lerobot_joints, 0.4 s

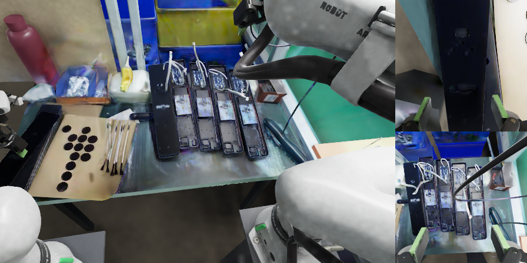R joints 5 -62 7 -159 1 128 14, 358 -248 417, 50 -1 -86, -4 -100 -1, 91. L joints 12 0 10 -163 0 164 44, 339 445 57, 1 0 -100, -35 -94 -1, 90. Camera -107 1 711, 56 -16 -81, -17 -98 8
{"right_j1.pos": 5.2, "right_j2.pos": -61.6, "right_j3.pos": 7.1, "right_j4.pos": -159.0, "right_j5.pos": 1.1, "right_j6.pos": 127.6, "right_j7.pos": 13.7, "right_grip.pos": 100, "left_j1.pos": 12.3, "left_j2.pos": 0.5, "left_j3.pos": 9.5, "left_j4.pos": -162.7, "left_j5.pos": -0.1, "left_j6.pos": 163.6, "left_j7.pos": 44.2, "left_grip.pos": 99}

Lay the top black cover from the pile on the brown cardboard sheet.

{"right_j1.pos": 5.2, "right_j2.pos": -61.6, "right_j3.pos": 7.1, "right_j4.pos": -159.0, "right_j5.pos": 1.1, "right_j6.pos": 127.6, "right_j7.pos": 13.7, "right_grip.pos": 100, "left_j1.pos": 12.3, "left_j2.pos": 0.2, "left_j3.pos": 9.5, "left_j4.pos": -162.9, "left_j5.pos": -0.3, "left_j6.pos": 163.1, "left_j7.pos": 44.3, "left_grip.pos": 100}
